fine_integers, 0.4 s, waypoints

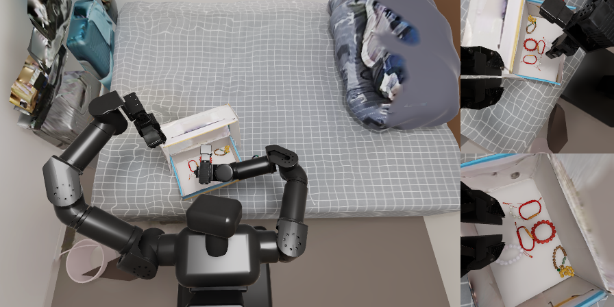R 366 89 155, 29 11 -95, -4 -99 -13, 18. L 423 259 425, -10 -4 -99, -49 87 2, 4. Camera 7 -39 1360, 36 -1 -93, -2 -100 0
36617,8925,15513,-29864,807,-4354,1763,42304,25925,42459,7750,-29377,157,429

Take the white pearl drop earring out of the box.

37659,13722,9757,-29785,2217,-4364,1783,42320,25906,42475,7757,-29369,167,0
